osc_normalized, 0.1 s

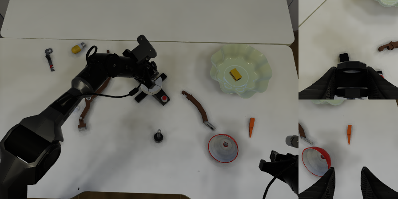R 241 -330 228, 57 -4 -82, -11 -99 -2, 27. L 503 10 140, 40 -51 -76, -78 -62 1, 32. Camera 106 -16 863, 38 3 -93, 9 -100 0

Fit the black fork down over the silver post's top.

[0.000, 0.000, 0.000, 0.000, 0.000, 0.000, 0.43, 0.000, 0.000, 0.000, 0.000, 0.000, 0.000, 1.00]
